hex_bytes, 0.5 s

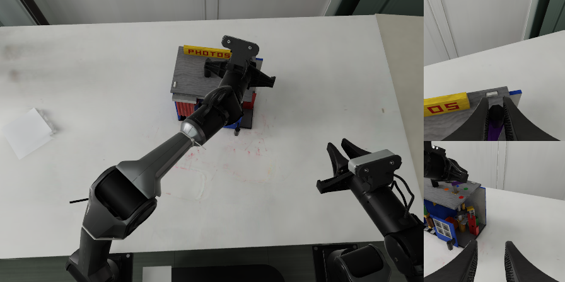R 262 653 227, -28 38 88, 95 1 30, 25. L 87 718 478, 26 51 82, 95 1 -31, 12. Camera 957, 1 94 35, 100 -1 0

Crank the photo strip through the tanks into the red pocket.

800800800800800800BFF8068057FF800800800FFF
